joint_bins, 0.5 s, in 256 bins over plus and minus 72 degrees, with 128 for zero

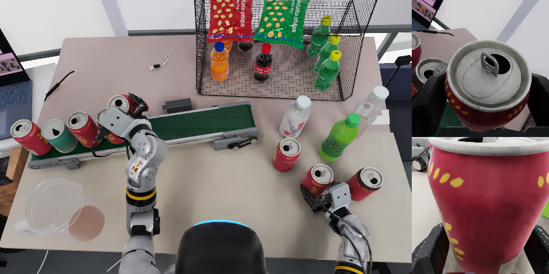R joints 4 -41 -19 13 33 3 45, 306 -262 36, 87 43 -24, 44 -90 -2, 66. L joints -54 18 8 -10 -51 34 72, 410 243 255, 80 58 -17, 58 -67 47, 66. Camera 10 -6 853, 47 6 -88, 4 -100 -4

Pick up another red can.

128 128 128 128 128 128 128 155 123 138 113 154 128 148 113 156
